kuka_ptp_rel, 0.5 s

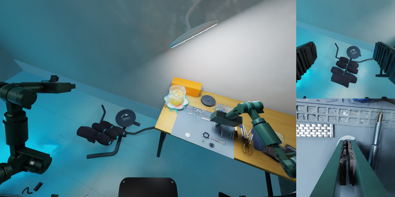R joints -87 62 99 -85 23 81 24, 502 -489 16, 22 -7 -97, -31 -95 -1, 4. L joints 57 79 -85 -117 0 103 -17, 552 448 340, 74 -2 -67, -3 -100 0, 80. Torso joints 60. Base. Camera 59 1 830, 64 0 -77, 0 -100 0

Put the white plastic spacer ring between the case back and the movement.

R: PTP_REL {A1 0.13, A2 0.24, A3 -0.11, A4 -0.61, A5 -0.23, A6 0.94, A7 0.54}
R: GRIP(3.1)
